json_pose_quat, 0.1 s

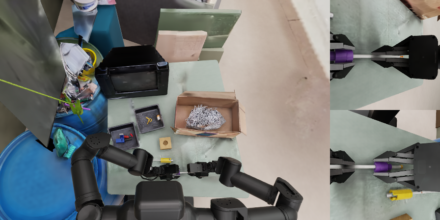R 224 -179 25, -5 50 -86, 100 9 -1, 8. L 218 -102 20, 6 -70 -71, -100 -9 0, 26. Camera 76 -7 1314, 38 -1 -92, 2 -100 2
{"right": {"position": [0.224, -0.179, 0.025], "rotation": [0.195, -0.653, -0.711, -0.175], "gripper": 0.008}, "left": {"position": [0.218, -0.102, 0.020], "rotation": [0.259, 0.681, -0.624, 0.281], "gripper": 0.026}}

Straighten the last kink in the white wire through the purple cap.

{"right": {"position": [0.224, -0.171, 0.025], "rotation": [0.196, -0.651, -0.711, -0.177], "gripper": 0.000}, "left": {"rotation": [0.260, 0.681, -0.624, 0.281], "gripper": 0.000}}
